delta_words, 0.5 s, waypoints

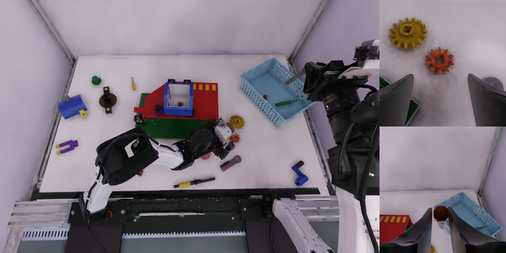R 293 366 351, -2 -8 100, 100 0 2, 20. L 161 788 356, 82 28 49, 52 0 -86, 69. Camera 837, 1 88 47, 100 -1 0

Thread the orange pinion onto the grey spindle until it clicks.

R right 0 close 20 L right 32 down 31 away 19 tipaway 1 tipright 1 open 1
